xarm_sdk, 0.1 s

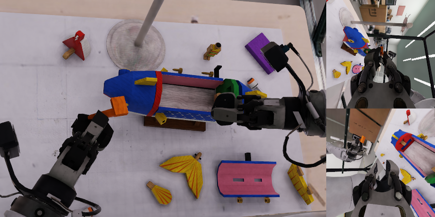R 311 -82 247, 14 90 -41, 49 -42 -76, 24. L 289 128 271, 84 -53 -11, 11 -3 99, 5. Camera 147 199 852, 26 -28 -92, -8 -96 27
right.set_servo_cartesian([310.5, -82.3, 247.2, -118.2, -30.3, 6.0])
right.set_gripper_position(167)
left.set_servo_cartesian([289.4, 128.0, 270.7, 96.4, 2.0, 57.9])
left.set_gripper_position(37)

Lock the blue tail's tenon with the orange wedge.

right.set_servo_cartesian([323.5, -108.2, 243.9, -126.7, -34.4, 16.1])
right.set_gripper_position(169)
left.set_servo_cartesian([289.6, 128.0, 270.9, 96.4, 2.0, 57.9])
left.set_gripper_position(0)
